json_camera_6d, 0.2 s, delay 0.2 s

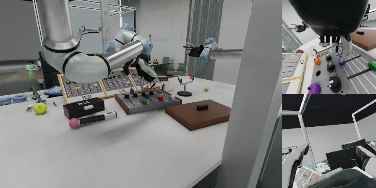R 475 -520 1621, -92 -38 -3, -2 -4 100, 94, tips 37 78 213, 34 190 206, 11 102 144, -14 105 142, -31 108 141. L 42 -36 1058, -7 89 46, 92 -12 37, 44, tips -31 94 213, -33 150 214, -14 98 148, 10 103 143, 26 109 141. Camera 398, 0 -95 -31
{"right": {"position": [0.475, -0.520, 1.621], "rotation": [0.383, -0.923, -0.026, -0.021, -0.037, 0.999], "gripper": 0.094, "thumb": [0.037, 0.078, 0.213], "index": [0.034, 0.190, 0.206], "middle": [0.011, 0.102, 0.144], "ring": [-0.014, 0.105, 0.142], "little": [-0.031, 0.108, 0.141]}, "left": {"position": [0.042, -0.036, 1.058], "rotation": [-0.381, -0.448, 0.809, 0.922, -0.122, 0.367], "gripper": 0.044, "thumb": [-0.031, 0.094, 0.213], "index": [-0.033, 0.150, 0.214], "middle": [-0.014, 0.098, 0.148], "ring": [0.010, 0.103, 0.143], "little": [0.026, 0.109, 0.141]}}

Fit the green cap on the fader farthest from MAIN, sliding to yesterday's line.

{"right": {"position": [0.475, -0.520, 1.621], "rotation": [0.383, -0.923, -0.026, -0.021, -0.037, 0.999], "gripper": 0.094, "thumb": [0.037, 0.078, 0.213], "index": [0.034, 0.190, 0.206], "middle": [0.011, 0.102, 0.144], "ring": [-0.014, 0.105, 0.142], "little": [-0.031, 0.108, 0.141]}, "left": {"position": [0.031, -0.007, 1.008], "rotation": [-0.382, -0.446, 0.809, 0.922, -0.121, 0.368], "gripper": 0.051, "thumb": [-0.031, 0.094, 0.213], "index": [-0.033, 0.150, 0.214], "middle": [-0.014, 0.098, 0.148], "ring": [0.010, 0.103, 0.143], "little": [0.026, 0.109, 0.141]}}
